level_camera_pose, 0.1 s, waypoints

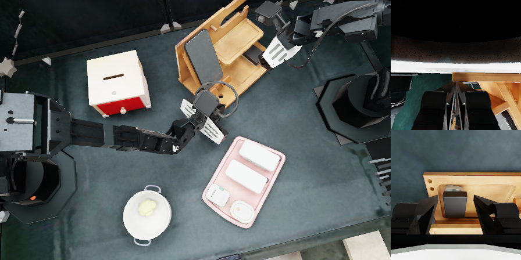R 186 604 422, -26 93 27, -72 0 -69, 54. L 49 642 285, 66 39 64, -70 2 72, 0. Camera 665, -4 95 32, 100 5 0
R547651355474593527428500431054 L512661321566539564430502572000

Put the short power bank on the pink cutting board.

R546651356474593526429500430055 L509667321563545563429500571000
